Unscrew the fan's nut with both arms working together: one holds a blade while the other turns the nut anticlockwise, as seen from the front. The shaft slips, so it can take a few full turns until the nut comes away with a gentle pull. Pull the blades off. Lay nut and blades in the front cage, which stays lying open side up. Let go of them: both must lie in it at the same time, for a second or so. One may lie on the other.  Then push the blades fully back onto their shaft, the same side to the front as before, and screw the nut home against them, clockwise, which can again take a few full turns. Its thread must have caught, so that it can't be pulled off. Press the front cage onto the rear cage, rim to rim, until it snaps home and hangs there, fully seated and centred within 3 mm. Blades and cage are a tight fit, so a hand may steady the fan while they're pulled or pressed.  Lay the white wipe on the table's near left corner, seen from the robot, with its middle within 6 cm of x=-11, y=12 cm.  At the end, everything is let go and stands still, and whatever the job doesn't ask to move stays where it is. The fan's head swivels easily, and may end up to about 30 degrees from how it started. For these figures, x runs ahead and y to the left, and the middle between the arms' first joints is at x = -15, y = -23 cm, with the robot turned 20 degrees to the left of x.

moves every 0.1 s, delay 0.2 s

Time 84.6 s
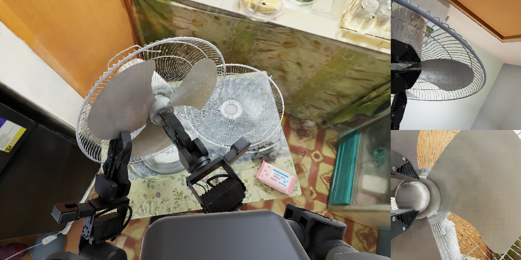C569 R482633310445516582501598482045e585657230 L460625297525454585577456453011e424636167

R502500501513497480490
R502500501526493460490
R501500502530491453490
R501499502531491453490
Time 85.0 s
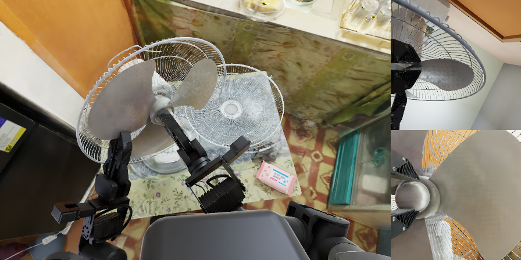C569 R483634310445516582536593506045e591652237 L460625297525454585577456453011e424636167

R501499501531491453490
R501498501531491453490
R501498501530491453490
R500498501530490453490
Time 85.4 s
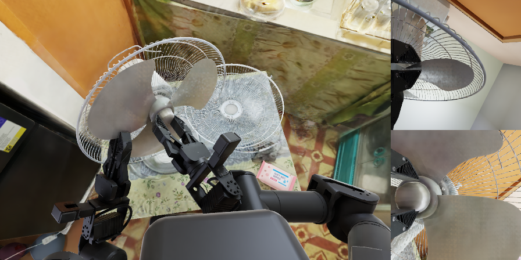C569 R483634311445515582577547542045e599641251 L460625297525454585577456454011e424636167

R500497501531490453490
R500497500531490453490
R499498500531490453490
R499497500531491453490
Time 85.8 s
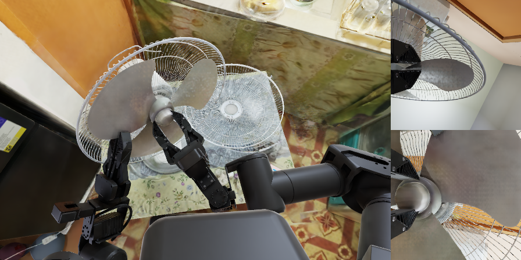C569 R483634311445516582576468557045e600625267 L460625297525454585577456454011e424636167

R498498499531491453490
R498498499531490453490
R499498497518493473490
R500498496505497493490
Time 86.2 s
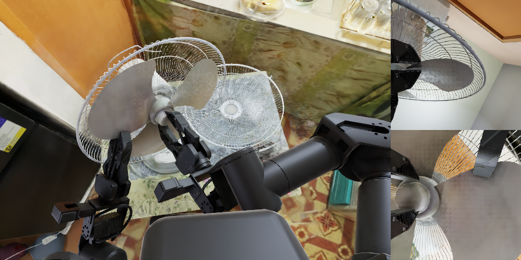C569 R484633311445515582525409533045e591611280 L460625297525454585577456454011e424636167

R500499496
R500499496
R500499496
R500499496
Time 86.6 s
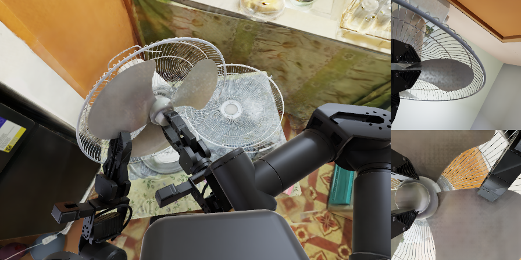C569 R484633311445515582519406530045e587607283 L460625297525454585577456453011e424636167

R500499496
R500499496
R500499496
R500499496
R498499498
R497499500
R498499499500500500522
R498499499500500500522
R498500499500499500517e499497502
R499501500500500500506
hold
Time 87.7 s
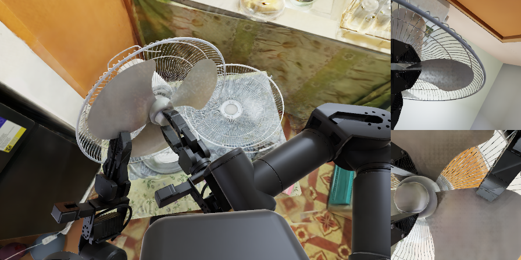C569 R483633311444515582519406530064e586607283 L460624297525453585577456454011e424636167

hold
hold
hold
R500500499487503519500
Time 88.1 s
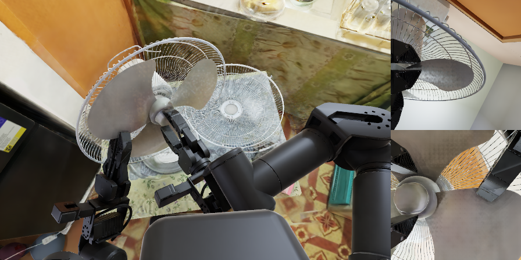C569 R483633311445515582519406529065e589609281 L460624297525453585577456454011e424636167

R500500500474507539500
R506503503469510546500
R507505502469510546500
R507507502469510545500
R506507502468510545500
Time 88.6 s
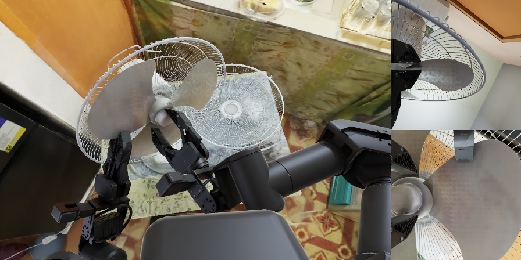C569 R482631311443513581573463557065e598622270 L460624297525453585577456454011e424636167

R506508502468510545500
R506508502468510545500
R505509501468509545500
R502506499469509546500
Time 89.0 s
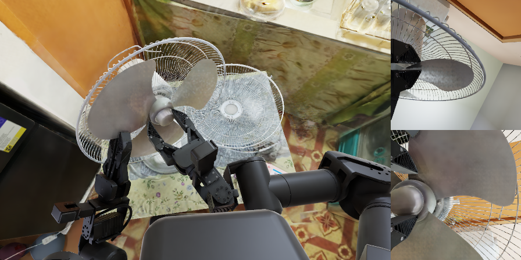C569 R483632311444514582578543546065e599638254 L460625297525453585577456454011e424636167

R501506499468510546500
R500506499468509546500
R501504499469509547500
R502504499469510547500
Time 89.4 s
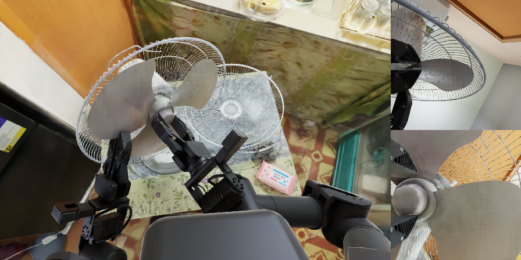C569 R482632311444515582532595505065e591651239 L460625297525453585577456454011e424636167

R501503498481506527468
R501502499494502507468
R501501501499500500476
R501500501500500500488
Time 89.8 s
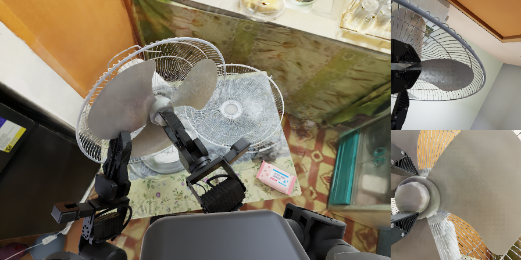C569 R482633310445516582500598482046e584657230 L460624297525453585577456454011e424636167

R501500501500500500488
R501500501500500500488
R501500501513496480490
R501500501526493460490
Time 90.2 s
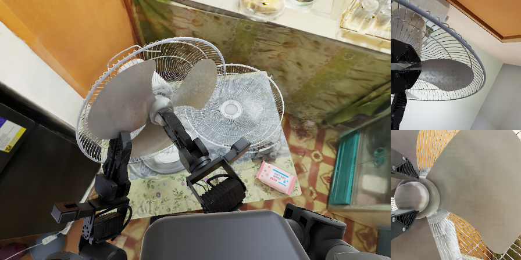C569 R482633311445516582500598481046e586656232 L460624297525453585577456454011e424636167

R501500501531491453490
R501500501531491453490
R501499501531491453490
R500499501530491453490
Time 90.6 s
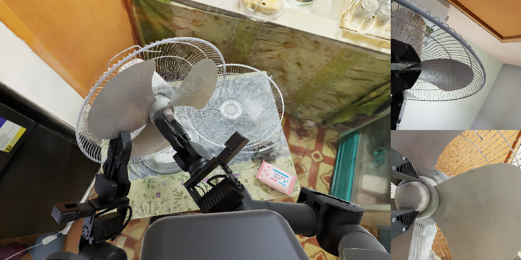C569 R483633311445515582563572529046e596646246 L460624297525453585577456454011e424636167

R500499501531491453490
R501499501531490453490
R501499500530491453490
R501499500531491453490
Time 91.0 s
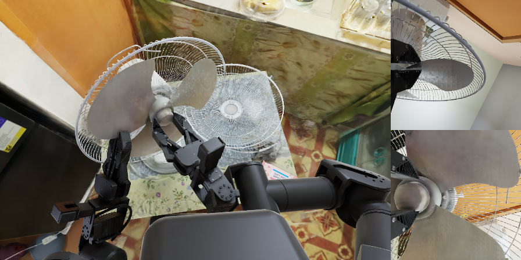C569 R483633311445515582583509555046e601633260 L460624297524453585577456454011e424636167

R499499501531491453490
R499499501530491453490
R499499501530491452490
R499499500531490453490
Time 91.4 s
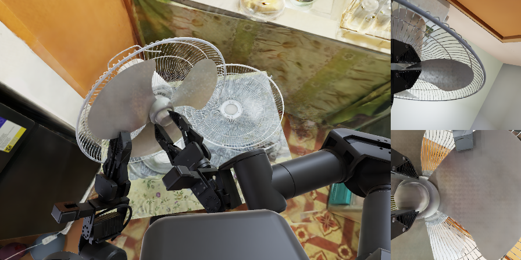C569 R484633311445515582549426546046e595615276 L460624297525453585577456454011e424636167

R499499499518494473490e476480517
R501499497505498492490e492495505
R501500498
hold
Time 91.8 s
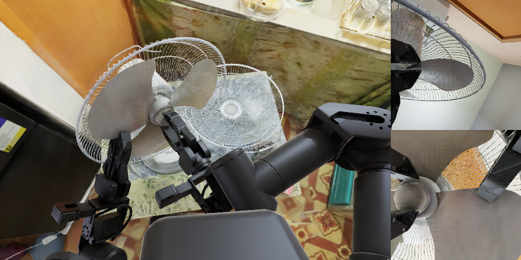C569 R484633311444516582518406530046e587607283 L460624297525453585577456454011e424636167

hold
hold
R502499497 L500500500499500500525
R503499494 L500500500499500500525
R506499492 L502501497500500500520
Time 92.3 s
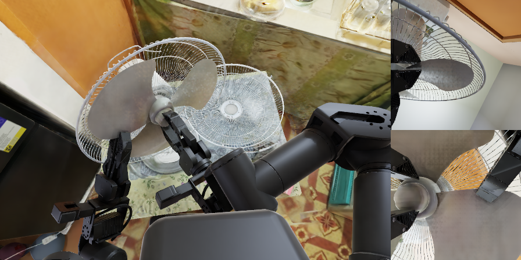C569 R484633310444516581518406530046e587607283 L459625297524454585577455454014e424636167

R508499490 L502503495500501500508
R507500492 L501504496
R510504495497501499490e507492500 L500505494
R514506497496501499490e512487499 L499506492
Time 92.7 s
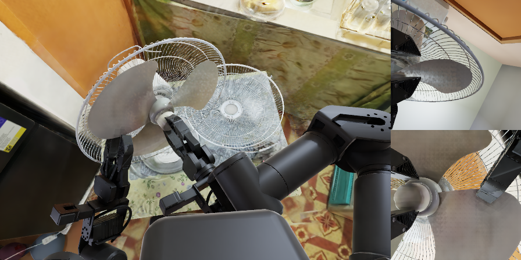C569 R486632307444515581518406530046e589607282 L459625296524453585577455454035e424635166

R515504499497500499490 L499507491
R515507498496500498490 L499507490
R512504499 L500506492
R511505500497501499490 L501506492
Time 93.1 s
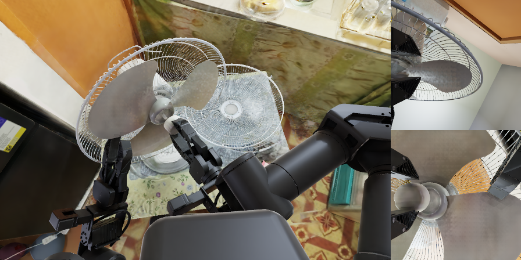C569 R491634305444521580517408536046e593605281 L458626292524453585577456454035e424634165

R513508501496501498490 L501505491
R514509503496501498490e515483496 L501506490
R514508503496501498490e516481496 L500506490
R515508503496501497490 L500507489
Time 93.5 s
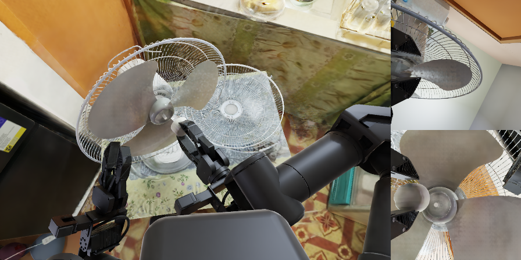C569 R495637305445526579516410541046e598602280 L458628289524453585577456454035e424631163

R515508503496500498490 L501507489
R515508503496500498490 L501506490
R516509503496501498490 L502505491
R514509504496502498490 L504506491499501501500
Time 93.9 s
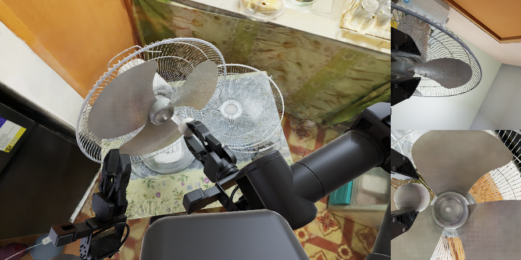C569 R501641306446533577512412547046e605596277 L458630284524453585577456454035e425629161

R514510504495502497490e510488494 L505506491
R513509504495501497490e511486493 L506505491499501502500
R514508506496501497490 L506505492
R514509505496501498490 L505505492498501501500
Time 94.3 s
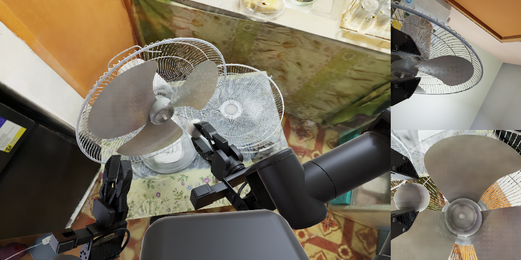C569 R506644307448541575510415553046e610592274 L459631281526454585577457453035e425627159

R514509504496501498490 L505506492498502501500e496494498
R513509504496502498490 L505504492
R512508505497502498490 L508505493499502502500
R513510505496501497490 L510507494498502503500
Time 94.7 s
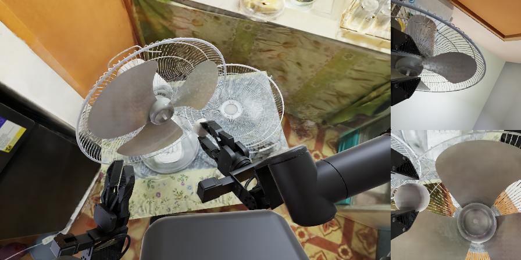C569 R510648309450546573508418557046e614589271 L461633278528456585577457453035e425626158

R514510506496501497490e507488493 L509507495498502504500
R514509507496502497490e506489495 L509507496498502503500
R514510507496502497490 L508507496498503503500
R514510506496502497490 L509508495498503503500
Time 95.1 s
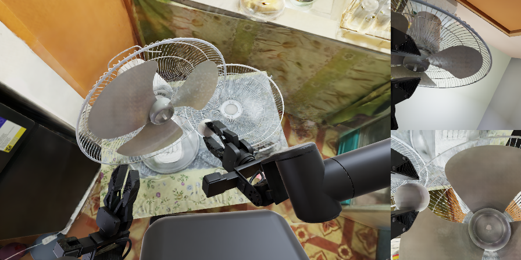C569 R514651310452552571506421561046e617587268 L464635277531458585578460452035e425624157

R514510506496502497490 L510508495498503504500
R512508506497502498490 L509507496498502503500
R512508506497502498490 L508507497498502503500
R512510506496501497490 L509509498497503504500
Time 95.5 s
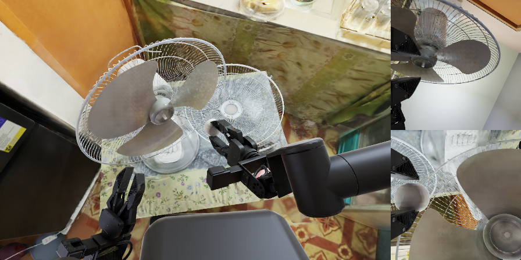C569 R518655312455557569504425565046e619585266 L467637275536461585578462450035e424623157

R513510507496501497490 L509510499497503504500
R513510508496502497490 L509508499498503504500
R513510507496502497490e501492499 L510508499498503504500
R512510507496502497490 L510509498498503504500
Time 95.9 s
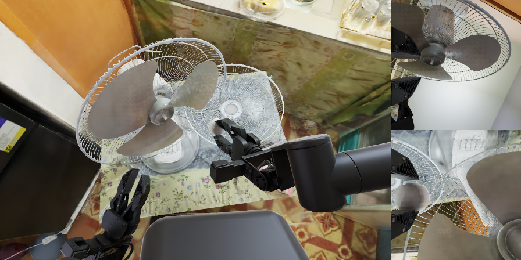C569 R522659314458563565501428570046e620583265 L470640275540466585578465449035e424623157

R513510507496502497490 L509509498498503504500
R511509506496501497490 L508509499498503504500
R511509506496502497490 L509509499498503504500
R512509508497502497490 L509510499498503504500
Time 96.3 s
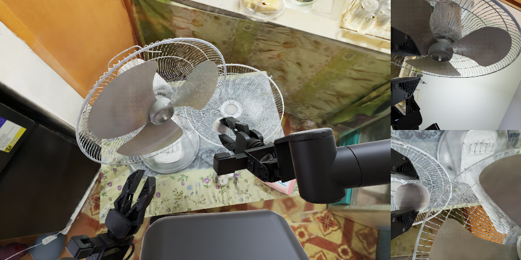C569 R527663316462569562499433575046e620581264 L473644275546471584578468447035e423623157

R511510507496501497490 L509510499498503504500
R511510507496501497490 L509510499498503505500
R512509508496502497490 L510510499498503505500
R511510507496502497490 L510509499498503504500
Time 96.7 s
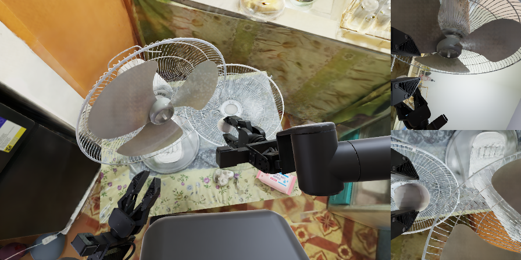C569 R530667318465573559498437578046e620580264 L476648275550476583578471445035e423623157

R510510507496501498490 L509508499498503504500
R509510506496501498490 L509507500498503504500
R511509507496502497490 L509508500498503504500
R510510507496501497490 L509509500498503504500
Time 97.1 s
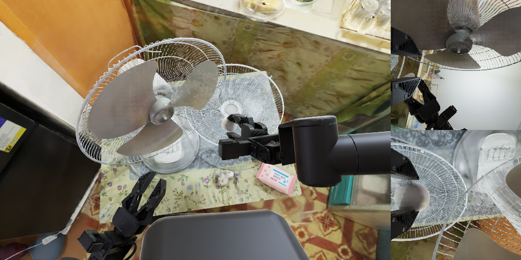C569 R535671321469578554497442582046e620579264 L480652274554482582578474443035e422623158

R510510508496501497490 L509509500499503504500
R510510507496501497490 L509509500499504504500
R509509508497501497490 L509511500498503504500
R510510507496501497490 L509510500498503504500
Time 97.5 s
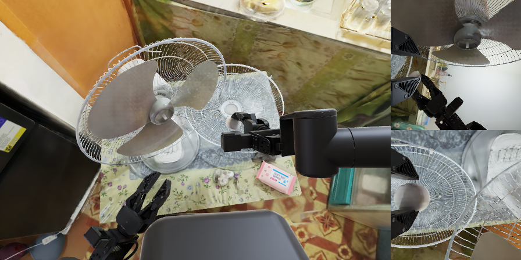C569 R538675324473582550496447585046e619579265 L483656275558487580577477440035e421623159

R510510507496501497490 L509509500498503504500
R509509508496501497490 L509508500499503504500
R508510507496500498490 L509509500499503504500
R509509508496500498490 L510511500498503504500
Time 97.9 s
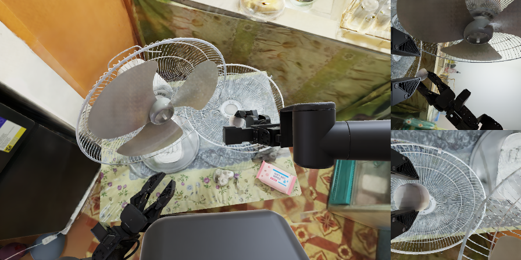C569 R542678326477586546496452588046e618578266 L486659275561492578576479438035e420624159

R511510507496501497490 L510511500498503504500
R510509509496501497490 L510510500499503504500
R509510508496501497490 L510510501499503504500
R510510509496501497490 L510511501498503504500
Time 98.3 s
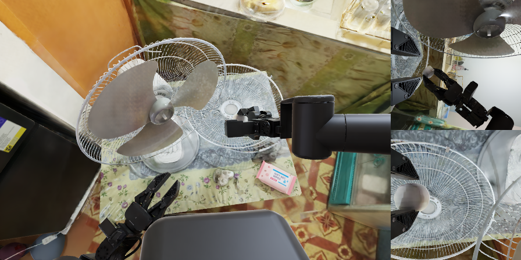C569 R545682329480589540495458591046e616578268 L489664275565497576575482436035e420625161

R509510507495501497490 L509511500498503504500
R509509506496501497490 L509509500499503504500
R507509506496500498490 L509509500499503504540
R508511507496500497490 L509510500498503504540
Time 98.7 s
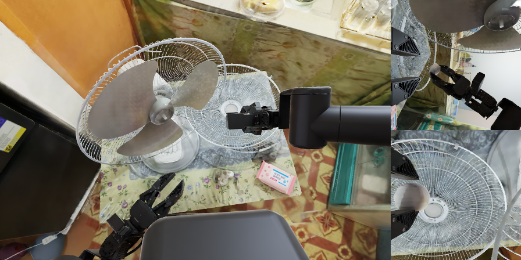C569 R549685332484592536494463593046e614578270 L492668275567503574573484434035e419627162

R510511508496501497490 L510511501498503504540
R508511506495501497490 L510511501499504504534
R509511507495501497490 L510511501499504505523
R508511507495500497490 L510513500498503505513e503505503
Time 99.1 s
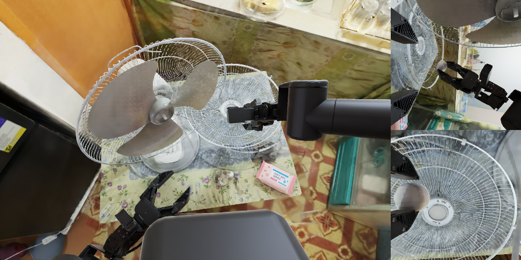C569 R552689336488595529494470595046e611578273 L496674276570509571571487431088e419629164

R510511506495500497490 L510511500498503504505e504506502
R507509505496501498490 L508507501499502503500
R506508505496501498490 L507507501499502503500
R506509504495500497490 L509510501499503504500
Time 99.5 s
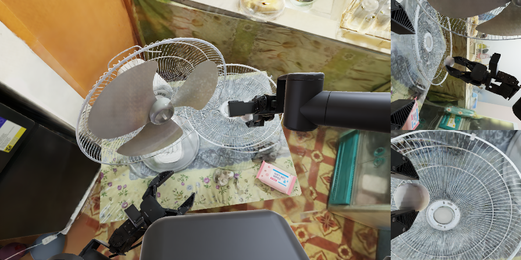C569 R555692339491597523494476597046e607578276 L499678276572515568569490429097e419631165

R507509506496500497490 L510511501499503504500
R507509506496501497490 L510511501498503504500
R508510506495501497490 L509512500498503505500
R507510506495500497490 L509510501499503505500
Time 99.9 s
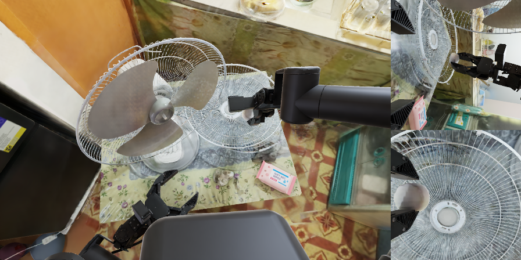C569 R558694341495598518494481598046e604579278 L502683277573521565568491427097e420633167

R508510506495500497490 L510511501498503504500
R505507503497500498490 L507507501499502503500
R504506503497501497490 L507506500499503503500
R505507503495501496490 L508510500499503504500
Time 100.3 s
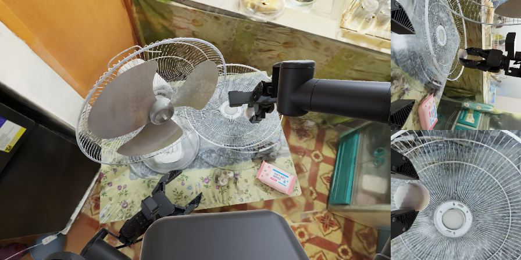C569 R560697343498599513493487599046e600581281 L505687277574526562565493425097e420636169

R505508505494501496490 L509511501499504505500
R506508505495501496490 L509512501498504505500
R505508505495501496490 L510511501498504505500
R505508505495500496490 L510510500498503505500
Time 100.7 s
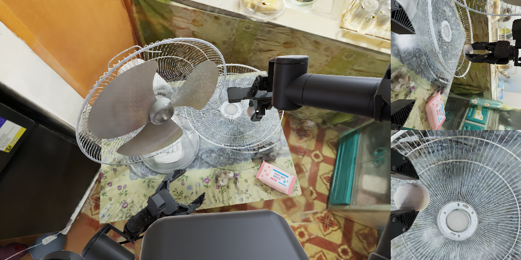C569 R562699345504600504495496600046e594583283 L508693278575534557562496422097e420639172

R504507504497500497490 L508507500499502504500
R503506502497501498490 L508507501499503504500
R503506502495501497490 L509510501498504505500
R503506503495501496490 L509510502498504506500
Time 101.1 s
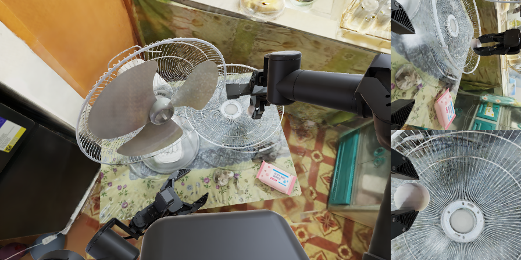C569 R564701347507600500495501600046e589585285 L511696278575539554559497420097e421641175

R503507503496501496490 L510509501498504506500
R503506503496500497490 L510508501498504505500
R502505501497500498490 L508505501499503503500
R501504501498501498490 L507505502499503504500
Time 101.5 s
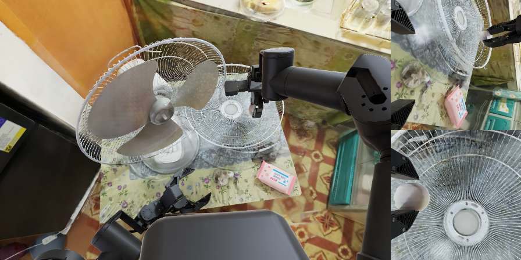C569 R565702348512599493496507600046e584588287 L514701278574548548555499416097e421645179

R501503500 L507508500498504506500
R500503500499500498490 L507505501498504505500
R501503499 L507505501498503504500
R500503499498500499490 L506505502499503504500
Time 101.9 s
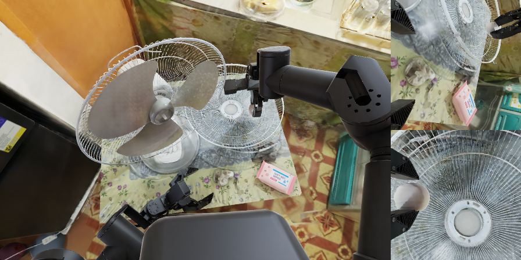C569 R566703349514599491497509600046e581590288 L516704278573554542551500414097e422648184

R502503500 L506504501499503504500
R500503500 L504502501499502503500
L505501500499502503500
Re501507499 L504503500499502504500
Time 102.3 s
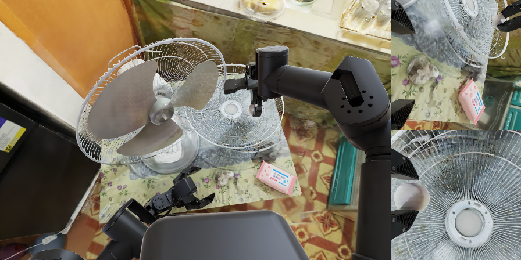C569 R566704349515598490498510599046e580591288 L518707278571559539547500412097e423650188

Re501507499 L505502501498503504500
R500501498 L504502501498503504500
R503500500 L504501502499503504500
R503499501 L504502501499503504500
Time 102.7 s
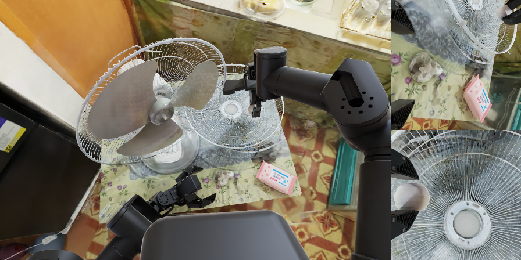C569 R565704349514598490497511599046e580592288 L519709279569564534544500410097e425652192

R502499501 L504501501499502504500
L503501501499502503500
L504501500499503503500
L503503501498503505500
